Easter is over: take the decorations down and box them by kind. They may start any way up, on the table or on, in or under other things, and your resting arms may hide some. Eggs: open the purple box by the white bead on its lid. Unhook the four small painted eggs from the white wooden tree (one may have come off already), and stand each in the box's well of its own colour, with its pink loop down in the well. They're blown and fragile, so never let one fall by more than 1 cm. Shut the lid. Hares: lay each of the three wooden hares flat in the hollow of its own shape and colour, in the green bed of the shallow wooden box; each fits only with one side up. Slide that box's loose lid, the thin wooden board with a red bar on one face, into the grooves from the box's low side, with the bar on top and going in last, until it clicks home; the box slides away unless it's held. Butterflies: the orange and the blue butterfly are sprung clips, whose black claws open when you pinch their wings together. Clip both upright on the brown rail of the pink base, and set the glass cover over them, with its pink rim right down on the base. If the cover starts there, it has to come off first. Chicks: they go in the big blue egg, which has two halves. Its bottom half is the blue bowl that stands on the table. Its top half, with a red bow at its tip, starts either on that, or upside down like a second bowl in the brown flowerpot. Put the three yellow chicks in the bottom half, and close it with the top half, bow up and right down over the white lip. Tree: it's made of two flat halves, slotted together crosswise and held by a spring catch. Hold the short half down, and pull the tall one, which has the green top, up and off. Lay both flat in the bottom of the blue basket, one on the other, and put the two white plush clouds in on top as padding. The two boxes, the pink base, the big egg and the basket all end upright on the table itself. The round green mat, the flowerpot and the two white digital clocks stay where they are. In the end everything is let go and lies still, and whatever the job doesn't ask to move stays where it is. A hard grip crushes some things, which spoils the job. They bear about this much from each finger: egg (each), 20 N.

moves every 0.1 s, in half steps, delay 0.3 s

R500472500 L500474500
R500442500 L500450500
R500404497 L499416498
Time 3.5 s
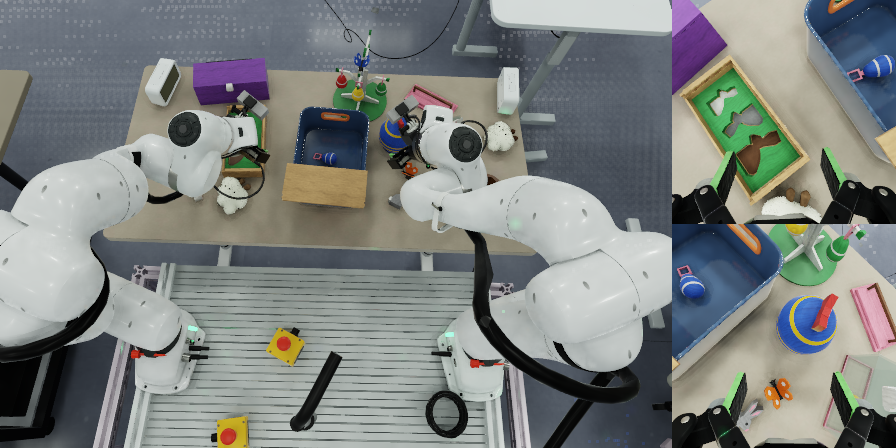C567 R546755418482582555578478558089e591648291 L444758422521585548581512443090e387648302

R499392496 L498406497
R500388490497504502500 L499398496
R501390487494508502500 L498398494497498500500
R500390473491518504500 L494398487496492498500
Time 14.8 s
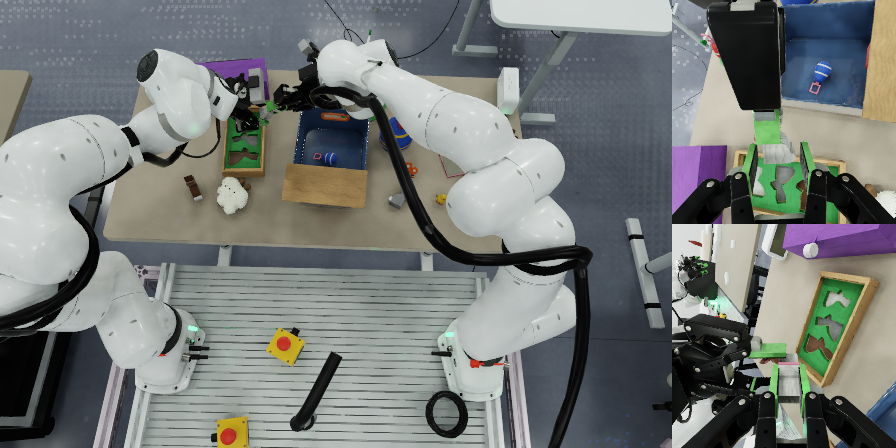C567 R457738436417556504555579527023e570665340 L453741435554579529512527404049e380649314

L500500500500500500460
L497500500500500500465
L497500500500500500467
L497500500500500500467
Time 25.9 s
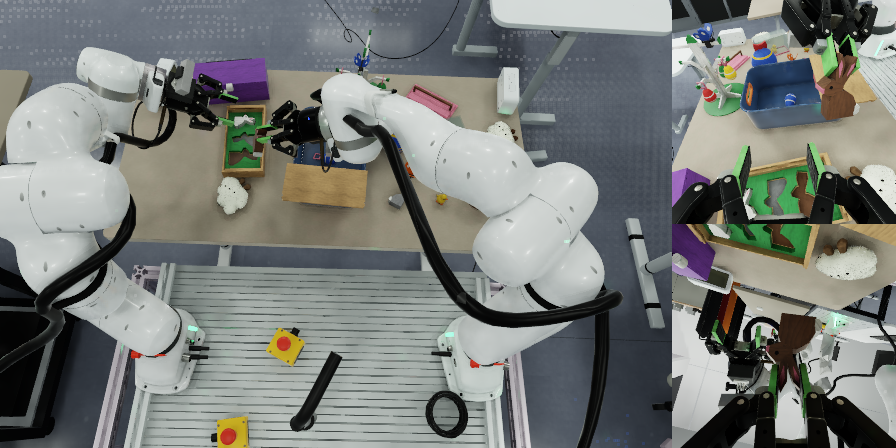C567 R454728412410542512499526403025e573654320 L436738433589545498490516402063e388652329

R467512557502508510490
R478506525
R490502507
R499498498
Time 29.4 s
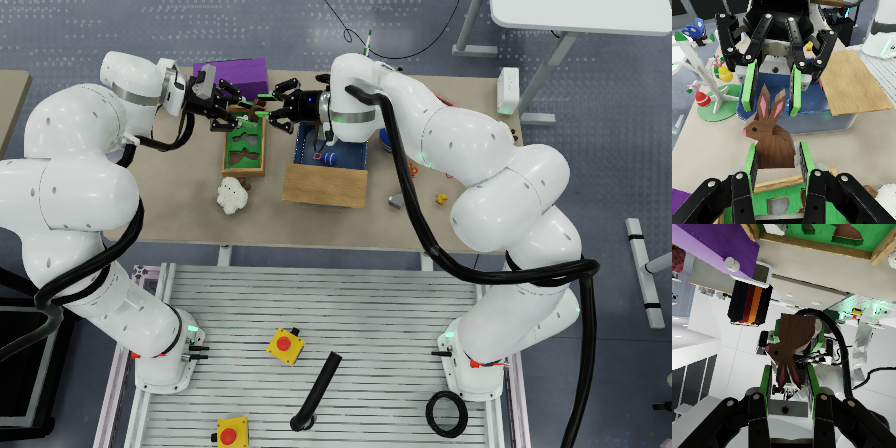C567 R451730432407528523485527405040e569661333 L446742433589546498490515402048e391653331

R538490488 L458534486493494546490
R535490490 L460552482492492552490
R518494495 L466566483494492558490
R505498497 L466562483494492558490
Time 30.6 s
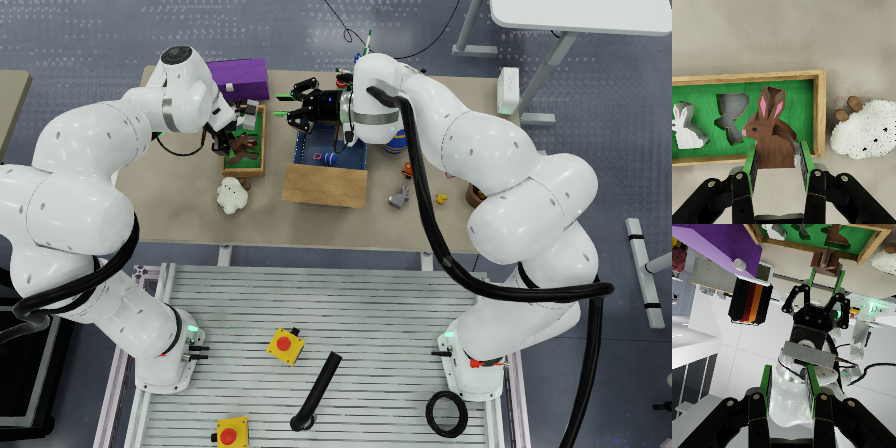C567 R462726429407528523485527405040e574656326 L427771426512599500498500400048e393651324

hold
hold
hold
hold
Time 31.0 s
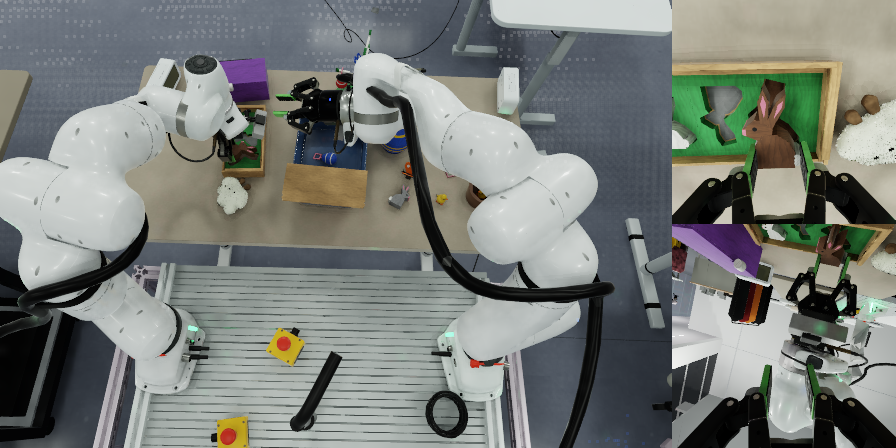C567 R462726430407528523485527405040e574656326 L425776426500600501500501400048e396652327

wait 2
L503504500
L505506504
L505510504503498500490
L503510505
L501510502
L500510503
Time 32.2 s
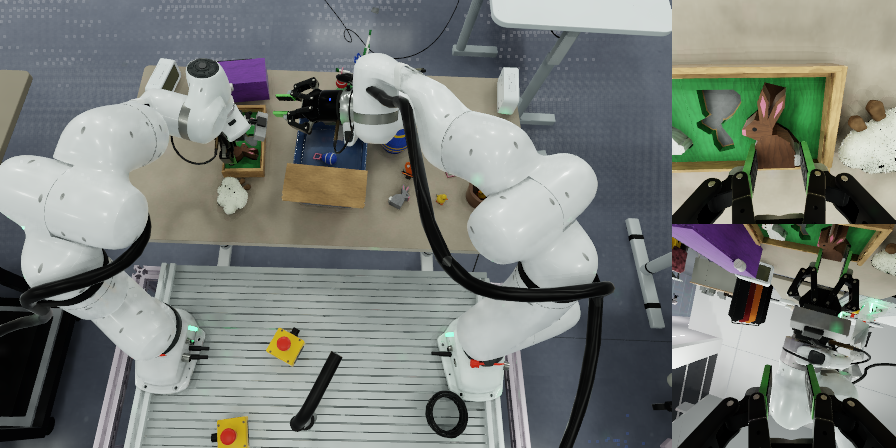C567 R462727430407528523485527405040e574656326 L426779426500600501501501400048e397652328

L501512502
L501504502
hold
hold
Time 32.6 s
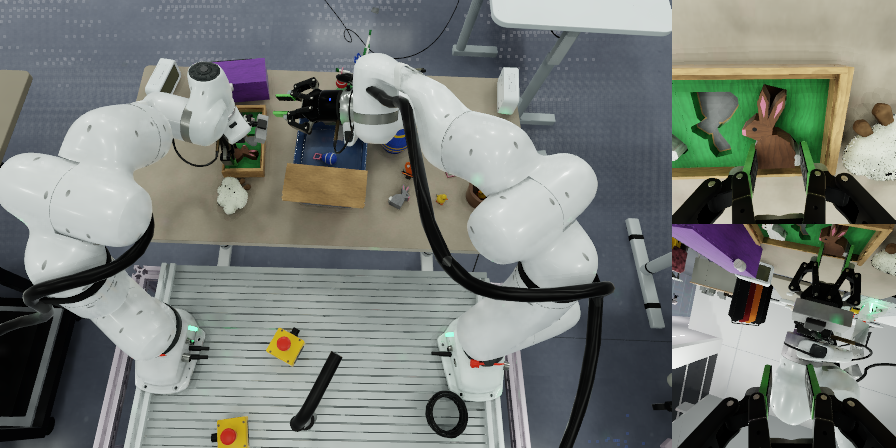C567 R462727430407528523485527405040e574656326 L426781426500600501501501400048e398653329

hold
R524492500 L501500502500500500514
R550484502 L501500502500500500509
R583472500 L500474500500500500509
R598468500 L499450498
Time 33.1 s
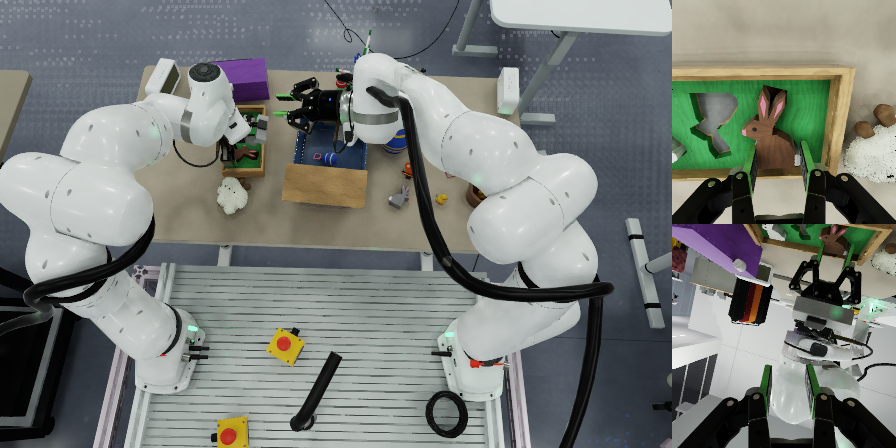C567 R463727430407529523485527405040e575656325 L426781426500600501501501400048e398653329

R603466504 L501426494498498501500
R603466504 L505424494498494501500
R601468505 L534426486498488501500
R603468504 L558422479498484501500
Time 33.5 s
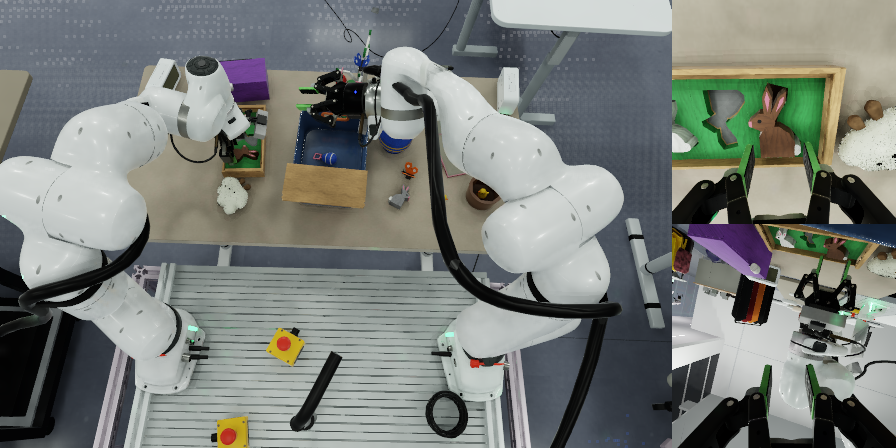C567 R480721432407529524484527405040e580653319 L426774426501600502502502400056e396652327

R602466506 L581430470500480503500
R602466506 L589442469500478503500
R601468507 L596462467498478501500
R601468507 L599466467498478501500
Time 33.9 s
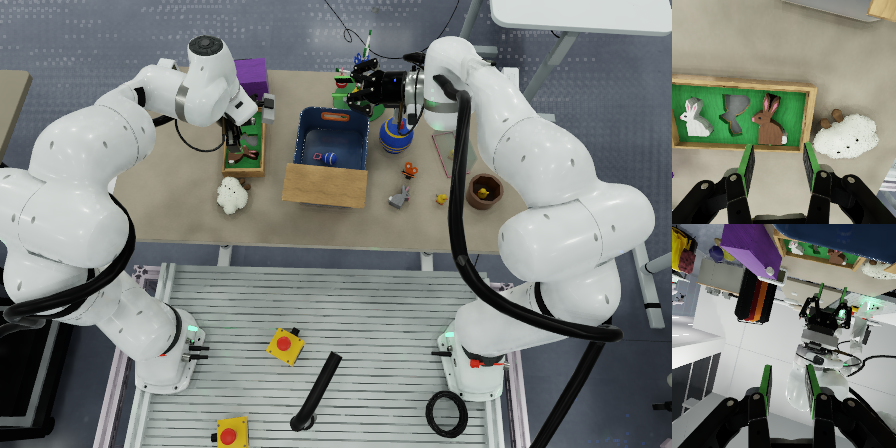C567 R501714434407529524484527405040e586650313 L436758423501600501511501401056e392650320

R601466507 L600474469498476501500
R601464507 L605480468498474501500
R596466508 L606488467498474501500
R591468507 L605490468498474501500
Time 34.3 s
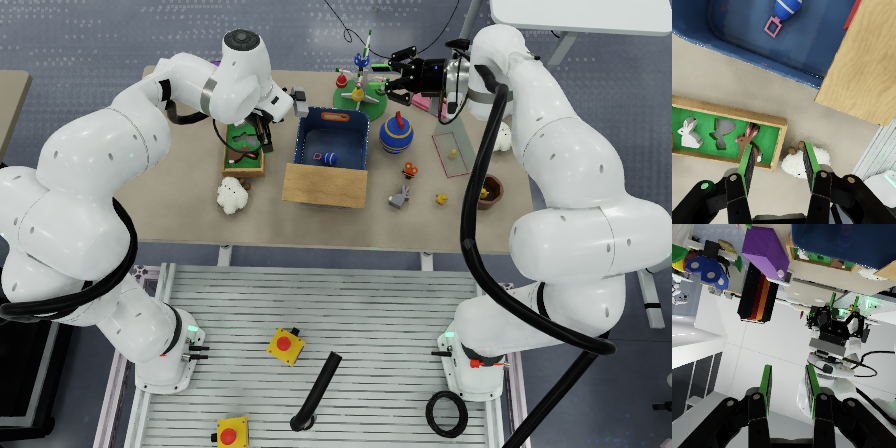C567 R523707437407529524484527405040e590649310 L456749416501600501527501404056e395650319

R571476507 L605494468498474501500
R553482506 L607498468498474501500
R521492502 L607504468500472503500
R504496499 L607508468500472503500
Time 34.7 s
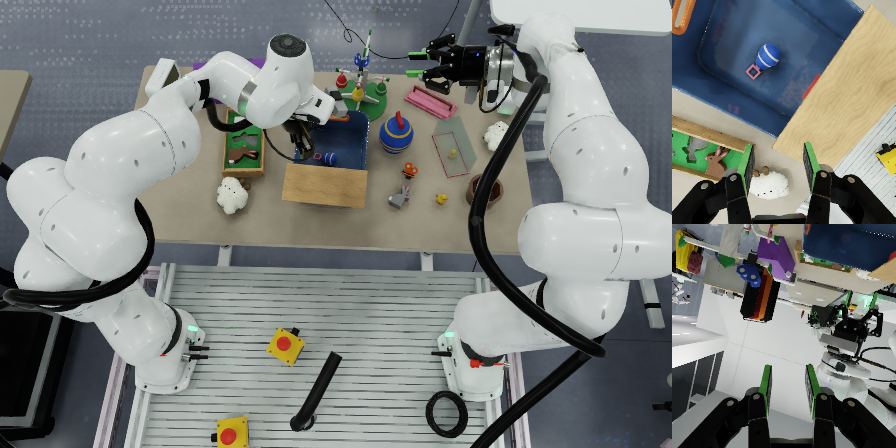C567 R543700439407529524484527405040e593649309 L479746409501600501545500411056e402652321

R495500496 L605512468498474501500
L604516471498476501500
L604524471498476501500
L604528471500476503500
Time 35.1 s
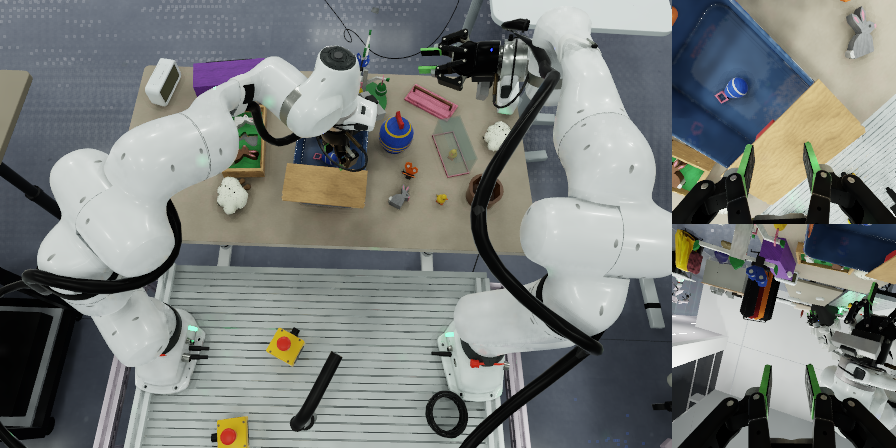C567 R548699440407529523485527405040e594649310 L502747402501600500562500422056e413656326

L600540469500476503500
L595546472501478502500
L583562479501482502500
L571572482501482502500
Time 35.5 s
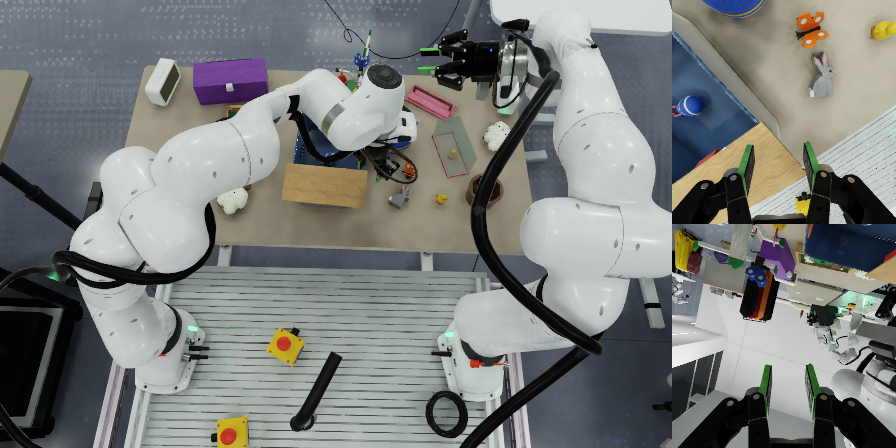C567 R548699440407529523485526405040e594649310 L525753395501600500575499434056e426663330

L541568493501486502500
L520558498500492500500
L504526502
L500508500
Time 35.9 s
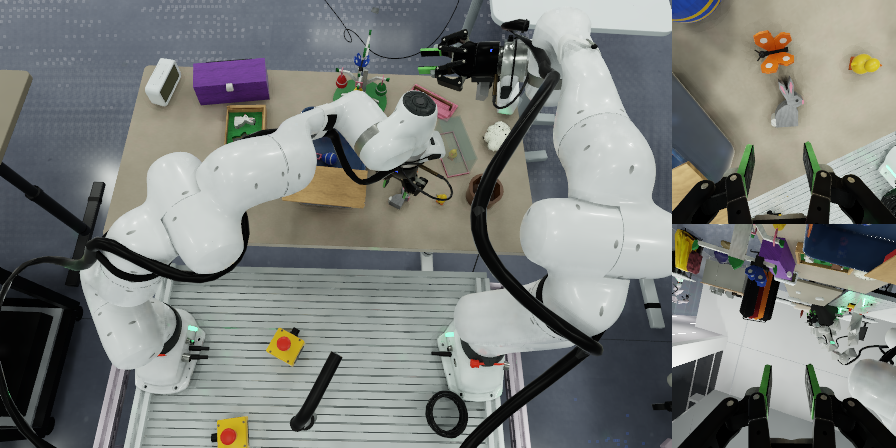C567 R548699440407529523485527405040e594649310 L541766390500600500583500445056e438672333

hold
hold
hold
hold
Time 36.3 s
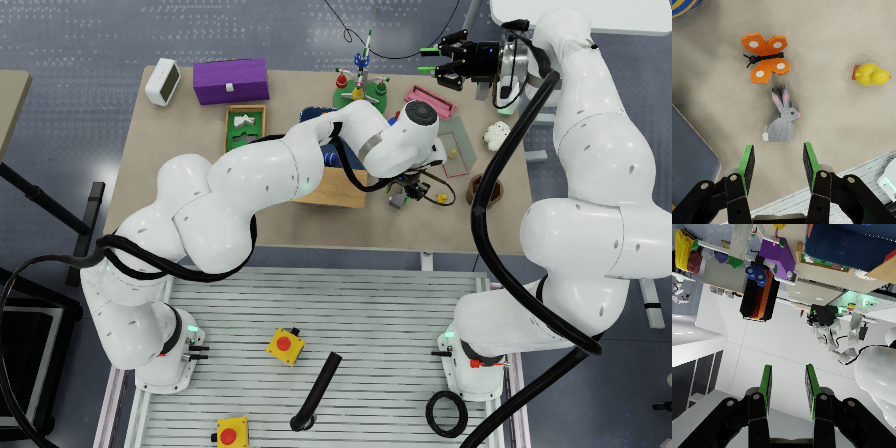C567 R548699440407528523485527405040e594649310 L543772390500600499585499447056e440675334

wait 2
L500518503
L499538506501498502500
L502548506
L504542502
L503524500
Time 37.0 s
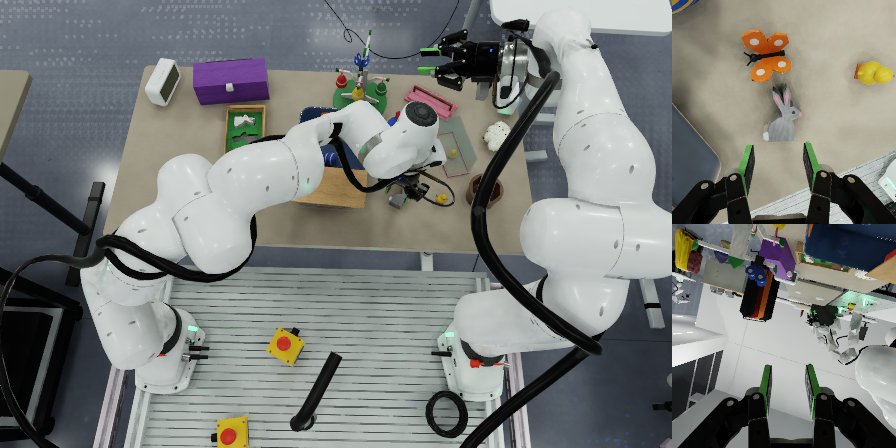C567 R548699440407528523485527405040e594649310 L542774390500600499585500447056e440676334

L501520502
L501512502
L501506502
hold
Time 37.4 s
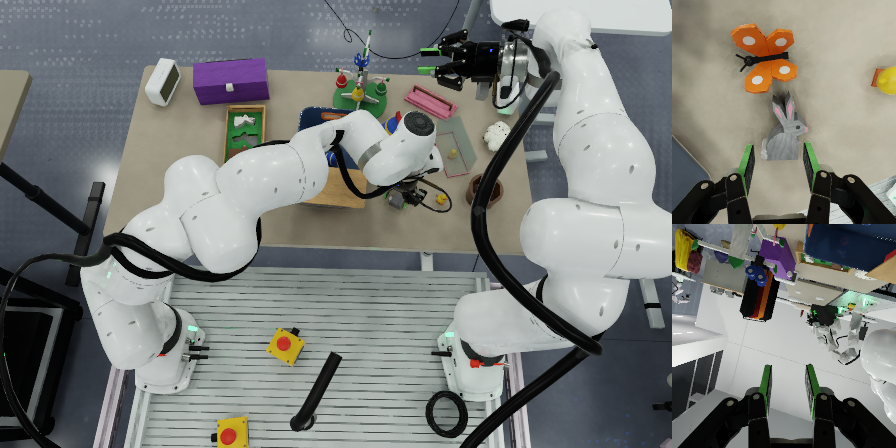C567 R548699440407528523485527405040e594649310 L542781390499600500585501448056e442678335

hold
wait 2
L501500502500500500460
L501500502500500500460
L501500502500500500460
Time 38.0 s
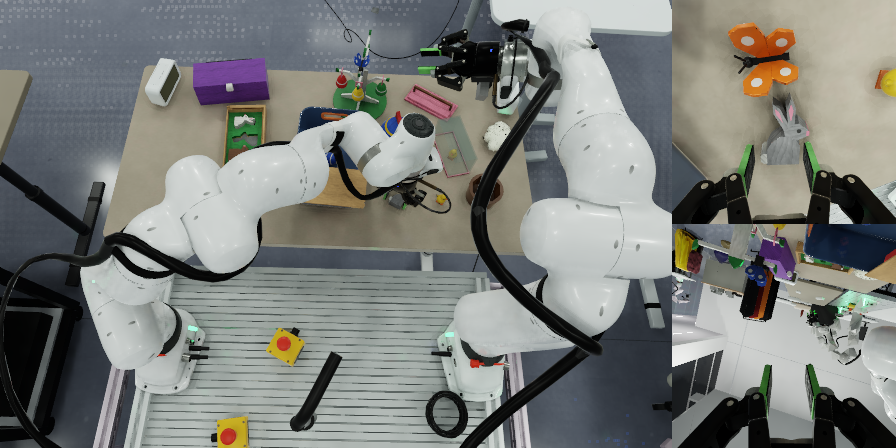C567 R548699440407528523485527405040e594649310 L542782390499600500585500448056e443678335

L500500500500500500460
L500502500500500500460
L500502500500500500460
L500478500500500500460
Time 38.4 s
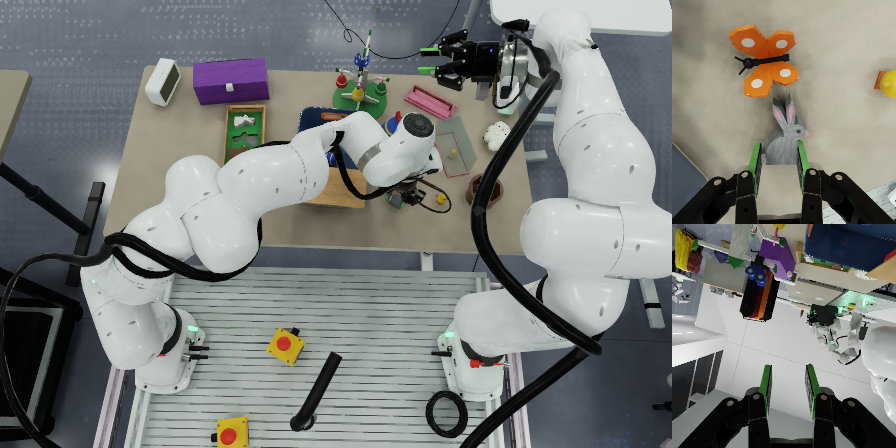C567 R548699440407528523485527405040e594649310 L542782390499600500585500448040e443678335

L503456500
L494430502500488500490
L486420505500478500490
L462418515500470500490
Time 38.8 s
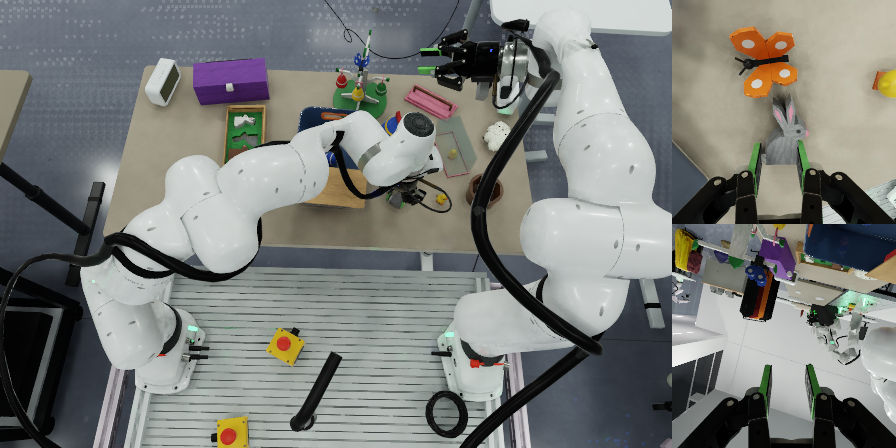C567 R548699440407528523485527405040e594649310 L543780390500600500585500448040e442678335

L446414521498464501490
L427422529498460501490
L421434534499458498490
L413454537499454498490
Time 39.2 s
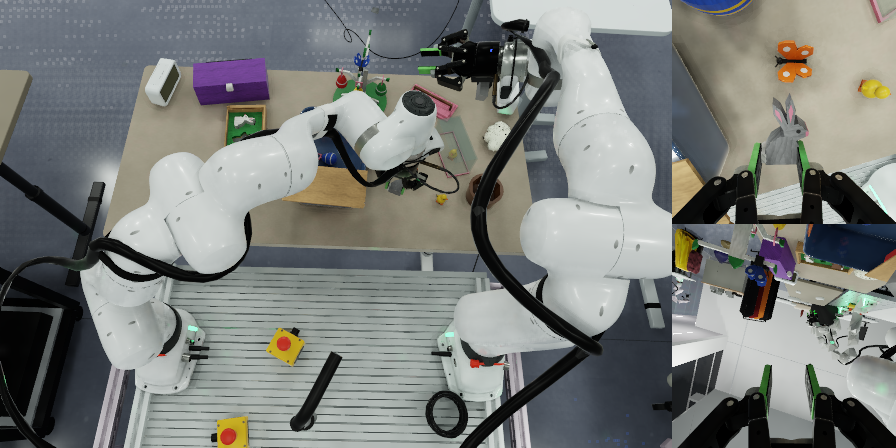C567 R548699440407528523485527405040e594649310 L538764393500600500593501464040e437672333

L407462538499452498490
L407470541500450500490
L406478540500450500490
L404488541502448499490
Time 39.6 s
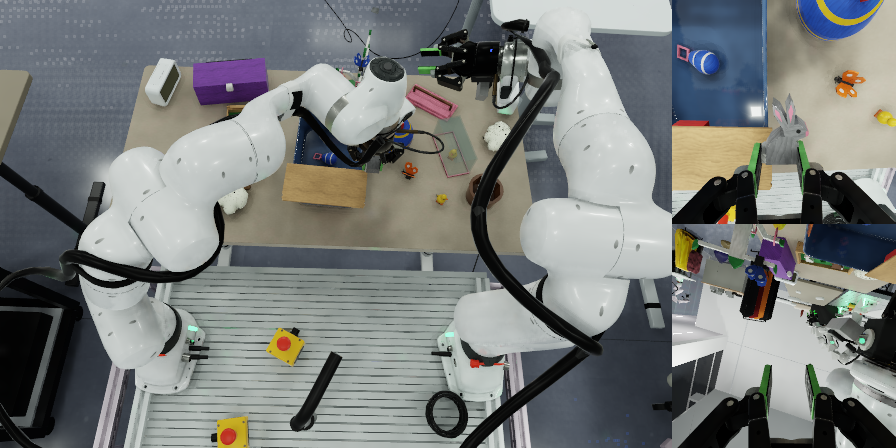C567 R548699440407528523485527405040e594649310 L521751402499600500600501497040e426663330

L405494542502448499490
L403500543502448499490
L403504543500448500490
L403514543500448500490
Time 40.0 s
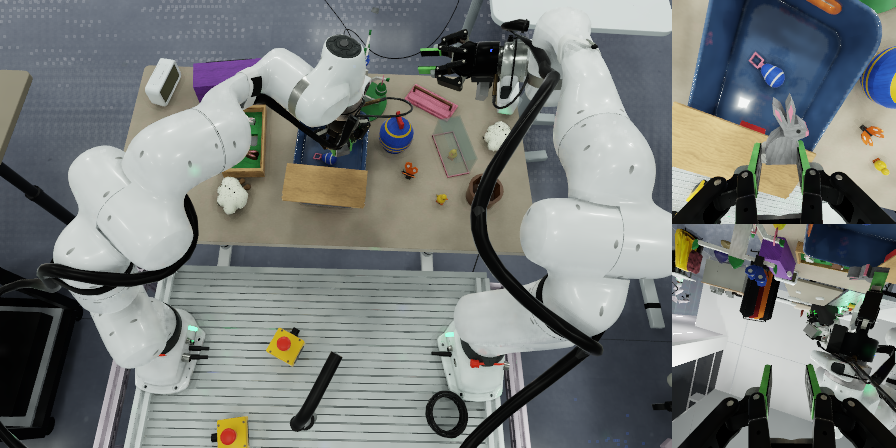C567 R548699440407528523485527405040e594649310 L500747411499600500593501536040e416657328

L405518542502448499490
L408524543502448499490
L408528540500450497490
L411534540500452497490
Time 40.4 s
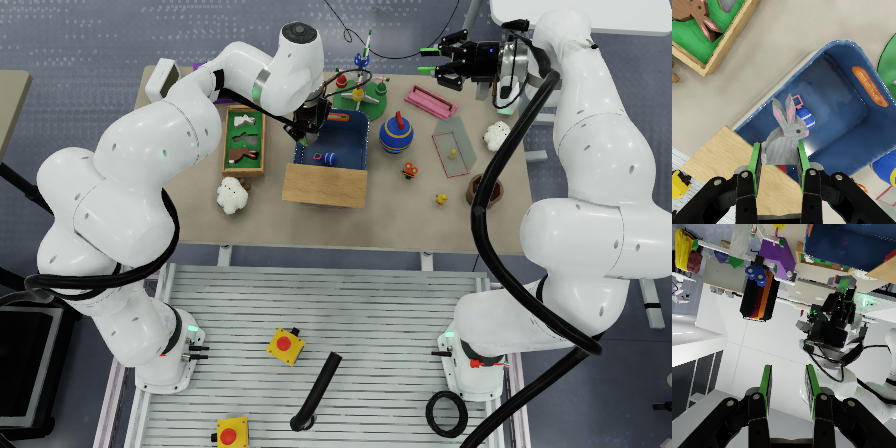C567 R548699440407528523485527405040e594649310 L480748422499600500572501570040e408654327

L414540541502452499490
L417548539500456500490
L420554539500458500490
L429564535500462497490
